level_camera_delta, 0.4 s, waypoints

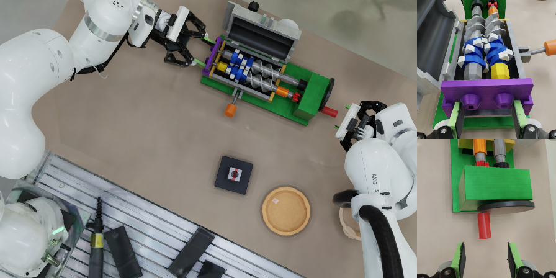R 333 1192 184, -35 83 44, 42 -29 86, 49. L 0 1253 361, 83 43 -37, -40 -1 -92, 56. Camera 1325, 0 99 11, 100 0 0

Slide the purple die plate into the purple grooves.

R480456523490526502499 L500500500500500500515
